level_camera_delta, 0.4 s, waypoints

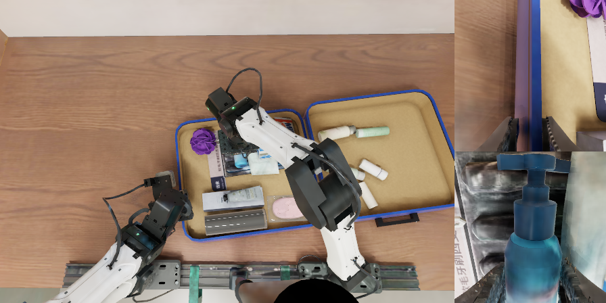R 19 865 324, 2 100 8, 99 -3 13, 35. L -142 870 189, 16 75 64, 94 -31 12, 15. Camera 914, -2 94 34, 100 2 0

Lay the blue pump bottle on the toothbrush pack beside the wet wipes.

R490501504502500503493 L500500500500500500493
